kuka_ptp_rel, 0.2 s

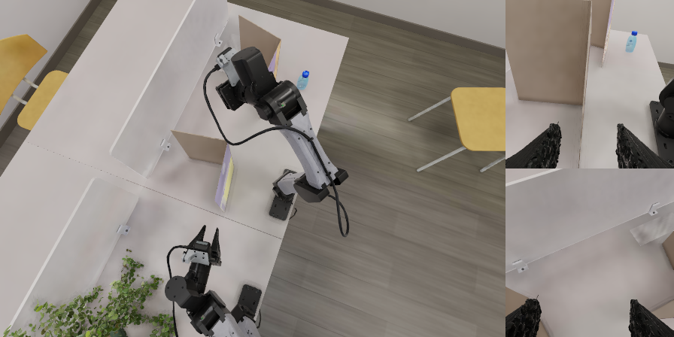R joints -30 74 111 -75 -1 -2, 264 -373 416, 69 -36 -63, -47 -88 0, 59. L joints -21 50 30 0 58 13, 184 4 240, 16 -97 -18, -98 -17 8, 39. Camera 47 9 1059, 10 -27 -96, -94 -35 0

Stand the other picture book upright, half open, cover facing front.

R: GRIP(57.7)
L: PTP_REL {A1 -0.11, A2 0.06, A3 -0.12, A4 0.00, A5 -0.06, A6 0.10}
L: GRIP(39.8)
